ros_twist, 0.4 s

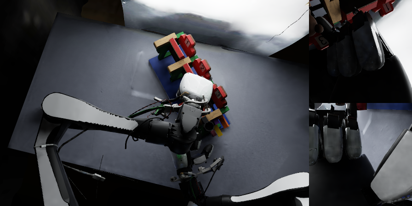R 318 -74 120, 62 -24 -75, -58 -78 -23, 89, tips 39 130 73, 43 12 81, 26 78 11, 41 75 -2, 54 74 -18. L 398 -30 181, -3 -54 -84, 100 -1 -3, 28, tips 39 -98 75, 40 -43 78, 23 -72 15, 36 -75 1, 52 -72 -12. Camera 174 47 985, 24 6 -97, 25 -97 0

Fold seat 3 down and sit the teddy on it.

right_twist: {linear: {x: 0.000, y: 0.000, z: 0.000}, angular: {x: 0.00, y: 0.00, z: 0.00}}
right_gripper: {position: 0.094}
right_thumb: {thumb_x: 0.000, thumb_y: 0.000, thumb_z: 0.000}
right_index: {index_x: 0.000, index_y: 0.000, index_z: 0.000}
right_middle: {middle_x: 0.000, middle_y: 0.000, middle_z: 0.000}
right_ring: {ring_x: 0.000, ring_y: 0.000, ring_z: 0.000}
right_little: {little_x: 0.000, little_y: 0.000, little_z: 0.000}
left_twist: {linear: {x: -0.004, y: 0.008, z: -0.019}, angular: {x: -0.05, y: -0.10, z: 0.06}}
left_gripper: {position: 0.000}
left_thumb: {thumb_x: 0.000, thumb_y: 0.000, thumb_z: 0.000}
left_index: {index_x: 0.000, index_y: 0.000, index_z: 0.000}
left_middle: {middle_x: 0.000, middle_y: 0.000, middle_z: 0.000}
left_ring: {ring_x: 0.000, ring_y: 0.000, ring_z: 0.000}
left_little: {little_x: 0.000, little_y: 0.000, little_z: 0.000}
